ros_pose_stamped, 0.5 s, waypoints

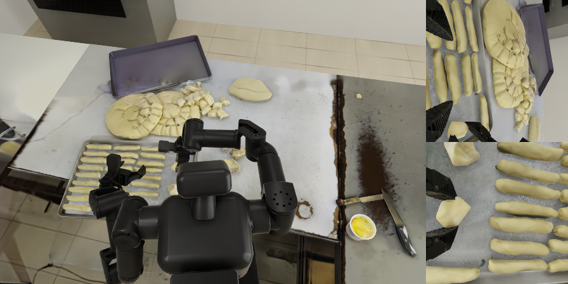R 397 153 55, 2 34 -94, 100 -4 1, 39. L 374 337 169, 78 -21 -60, -27 -96 -1, 95. Camera -200 -35 1274, 51 -1 -86, -6 -100 -3
right_pose: {position: {x: 0.3970, y: 0.1527, z: 0.0554}, orientation: {x: -0.709, y: -0.684, z: -0.128, w: 0.116}}
right_gripper: {position: 0.0392}
left_pose: {position: {x: 0.3739, y: 0.3369, z: 0.1687}, orientation: {x: 0.884, y: -0.124, z: 0.446, w: 0.057}}
left_gripper: {position: 0.0946}

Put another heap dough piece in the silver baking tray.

right_pose: {position: {x: 0.3957, y: 0.1526, z: 0.0341}, orientation: {x: -0.709, y: -0.684, z: -0.126, w: 0.118}}
right_gripper: {position: 0.0375}
